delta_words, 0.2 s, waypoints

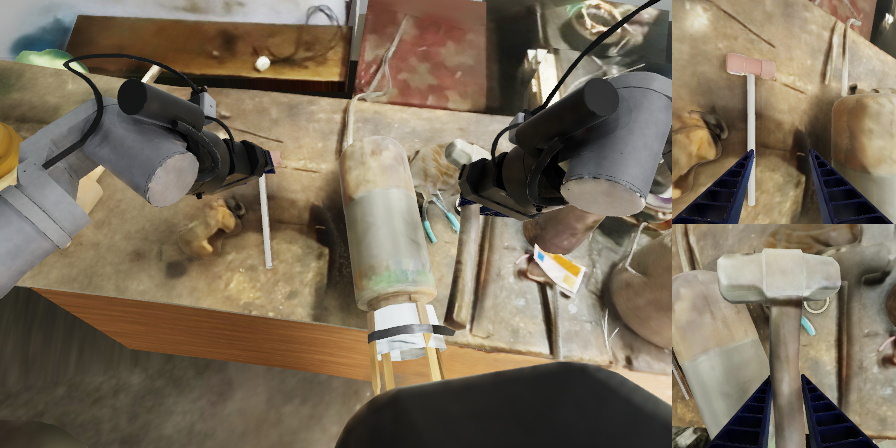R 214 563 325, -16 92 36, 93 26 -27, 30. L -135 576 394, 27 82 50, 92 -38 13, 56. Camera 719, 0 89 46, 100 0 0

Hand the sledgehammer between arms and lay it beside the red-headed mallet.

R left 38 up 33 near 1 tipaway 3 ccw 3 tipleft 13 close 30 L right 2 up 19 near 14 tipaway 1 tipright 10 open 1
